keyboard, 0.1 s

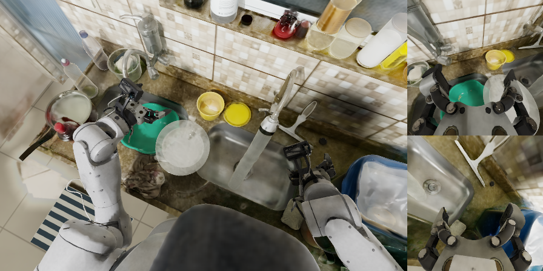R 334 697 158, 22 73 64, 87 -44 21, 121. L -158 659 380, 62 26 74, 76 3 -65, 121. Camera 872, 0 94 35, 100 0 0

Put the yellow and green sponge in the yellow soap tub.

R> a4 f12 s10 k3 q2 l2
